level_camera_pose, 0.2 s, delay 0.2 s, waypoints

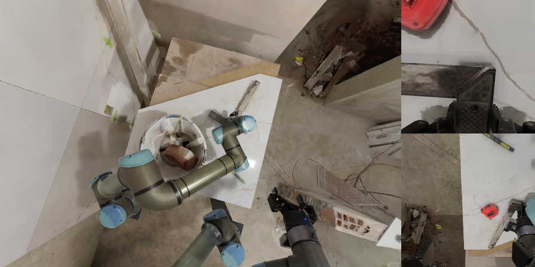R 311 691 -162, 16 86 49, -96 1 29, 87. L 146 1094 159, -18 97 15, -47 5 -88, 40. Camera 1139, -1 100 8, 100 1 0
R578673210516586549404501529087 L537774290482597515453505412040

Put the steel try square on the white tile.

L536779290482597515452505412060
